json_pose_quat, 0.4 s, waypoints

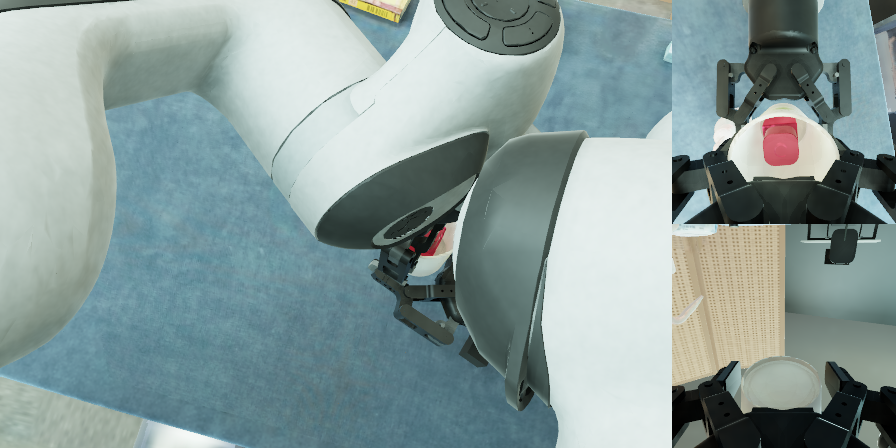R 358 -70 187, 32 92 24, -95 33 0, 74. L 353 -90 226, 0 0 -100, -94 33 0, 67. Camera 97 -67 865, 35 9 -93, 24 -97 0
{"right": {"position": [0.358, -0.070, 0.187], "rotation": [0.640, -0.357, 0.503, 0.458], "gripper": 0.074}, "left": {"position": [0.353, -0.090, 0.226], "rotation": [0.001, 0.578, -0.816, -0.002], "gripper": 0.067}}

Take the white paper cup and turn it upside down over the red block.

{"right": {"position": [0.358, -0.072, 0.185], "gripper": 0.061}, "left": {"rotation": [0.001, 0.579, -0.815, -0.002], "gripper": 0.068}}
